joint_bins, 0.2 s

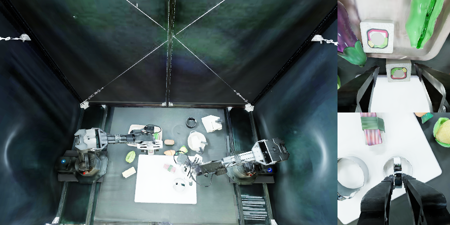R joints 9 -4 37 -19 42 53, -18 -121 76, 17 30 -94, 87 -48 0, 12. L joints 16 17 19 1 54 -79, 99 105 19, 0 2 -100, 6 -100 -2, 54. Camera -211 12 1240, 43 -2 -90, 1 -100 2

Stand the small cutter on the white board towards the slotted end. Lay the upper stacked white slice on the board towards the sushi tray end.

127 128 127 126 128 131 0 128 129 126 128 129 128 223
